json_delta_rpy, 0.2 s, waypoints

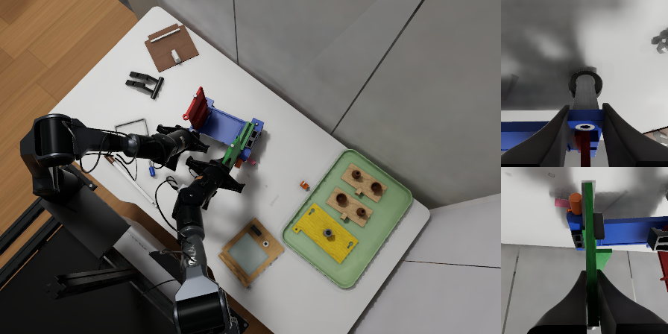R 341 -34 175, 69 15 -71, -20 98 0, 8. L 356 128 60, 49 13 -86, -26 97 0, 30. Camera 204 -239 1191, 16 14 -98, 64 -77 0

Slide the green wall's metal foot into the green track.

{"right": {"position": {"x": -0.7, "y": -3.0, "z": -1.2}, "rotation": {"roll": -0.3, "pitch": 0.4, "yaw": -1.7}, "grip": 0.00}, "left": {"position": {"x": -1.9, "y": -5.3, "z": 0.0}, "rotation": {"roll": 0.4, "pitch": 0.3, "yaw": -2.4}, "grip": 0.00}}
